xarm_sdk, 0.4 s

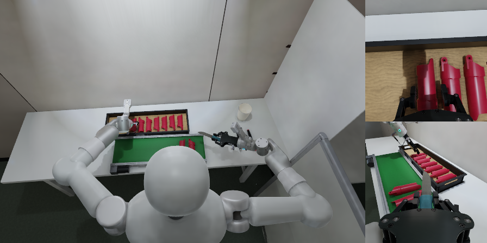R 422 -232 181, 45 82 -34, 88 -48 1, 23. L 614 261 59, 54 0 -84, 3 -100 3, 43. Camera -149 -12 1237, 54 -4 -84, -5 -100 1
right.set_servo_cartesian([422.0, -232.5, 180.9, 178.2, -70.0, 63.0])
right.set_gripper_position(273)
left.set_servo_cartesian([613.9, 261.1, 59.2, 178.1, -33.0, 3.0])
left.set_gripper_position(522)

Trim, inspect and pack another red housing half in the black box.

right.set_servo_cartesian([422.0, -232.6, 180.9, 177.9, -70.1, 63.3])
right.set_gripper_position(0)
left.set_servo_cartesian([586.7, 219.1, 102.6, 178.0, -33.9, 1.5])
left.set_gripper_position(519)
